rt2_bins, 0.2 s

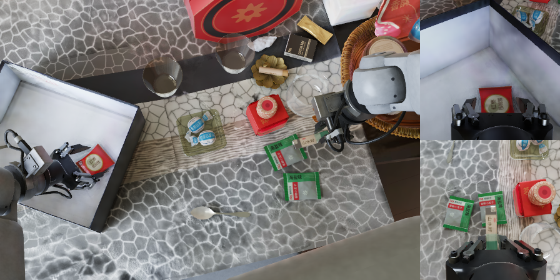R 327 -302 105, 0 16 -99, 100 -3 -1, 19. L 449 182 19, 20 -57 -80, -94 -34 1, 71. Camera 124 11 1200, 24 -8 -97, -31 -95 0

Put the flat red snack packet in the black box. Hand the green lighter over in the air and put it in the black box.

0 133 145 132 128 128 130 238 128 128 128 128 128 128 46
